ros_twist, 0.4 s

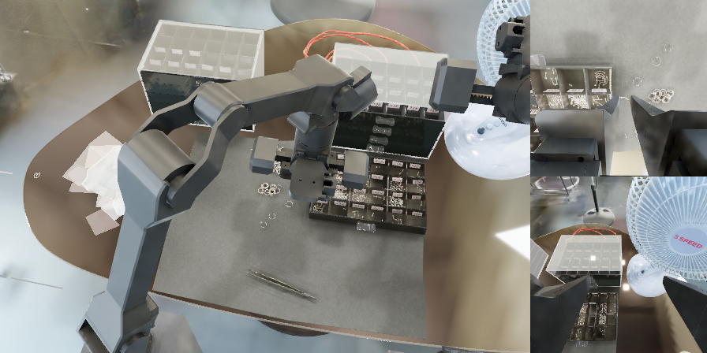R 356 -232 276, 77 -1 -64, -1 -100 0, 85. L 308 0 50, -1 3 -100, 1 100 3, 12. Camera -119 -1 702, 55 9 -83, 16 -99 0

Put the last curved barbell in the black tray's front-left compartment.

right_twist: {linear: {x: 0.000, y: 0.000, z: 0.000}, angular: {x: 0.00, y: 0.00, z: 0.00}}
right_gripper: {position: 0.085}
left_twist: {linear: {x: -0.035, y: -0.059, z: -0.019}, angular: {x: 0.00, y: 0.00, z: 0.01}}
left_gripper: {position: 0.008}
